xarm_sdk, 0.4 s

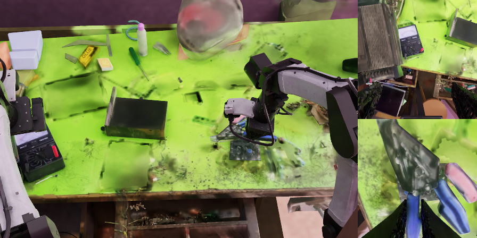R 333 -194 74, 5 18 -98, 94 -34 -1, 20. L 279 356 314, 47 -1 -88, 2 -100 2, 94. Camera -331 129 1040, 61 -11 -78, -18 -98 0
right.set_servo_cartesian([333.3, -193.5, 74.3, -179.3, -10.9, 69.9])
right.set_gripper_position(182)
left.set_servo_cartesian([278.8, 356.3, 314.2, 178.6, -27.9, 1.5])
left.set_gripper_position(850)

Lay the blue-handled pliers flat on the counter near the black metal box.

right.set_servo_cartesian([323.3, -116.4, 85.0, -179.5, -10.5, 69.7])
right.set_gripper_position(67)
